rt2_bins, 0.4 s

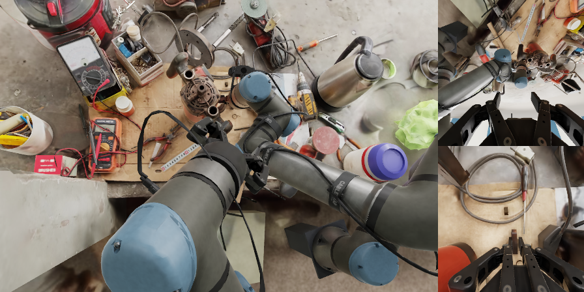R 604 -81 17, 22 -7 -97, -29 -96 0, 18. L 402 57 454, 37 -53 -76, 83 56 0, 72. Camera 337 185 908, 13 -19 -97, -28 -95 14

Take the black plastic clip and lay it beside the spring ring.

0 129 128 128 128 128 128 255 128 128 128 128 128 128 46
